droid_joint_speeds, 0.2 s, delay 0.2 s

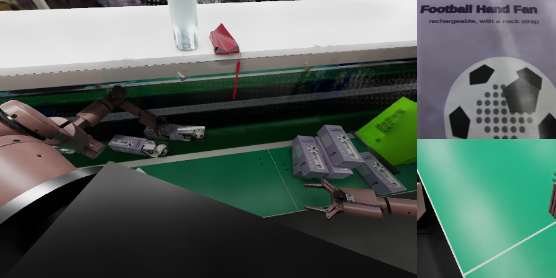R joints -114 38 104 -108 116 71 -83, 323 -284 112, 2 82 -57, 100 -2 0, 81. L joints -96 -61 82 -79 -79 78 78, 500 433 31, 19 -66 -72, -96 -27 -1, 81. Torso joints 108. Base. Head 19 53. Camera 57 22 681, 57 21 -79, 33 -94 -1

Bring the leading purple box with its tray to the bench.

[0.00, 0.00, 0.00, 0.00, 0.00, 0.00, 0.00, 0.01, 0.00, 0.00, 0.00, -0.03, -0.01, 0.00, -0.01, 0.06, 0.000, 0.000, 0.000, 0.00, 0.00, 0.00]
